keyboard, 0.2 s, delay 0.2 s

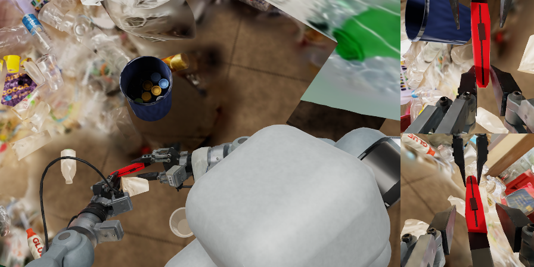R -165 1281 327, -95 30 -1, -23 -71 67, 45. L -219 1283 307, 19 64 74, 23 71 -67, 16. Camera 1484, 0 95 31, 100 0 0

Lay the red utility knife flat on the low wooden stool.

R> a1 f3 w4 q1 x11 L> x15
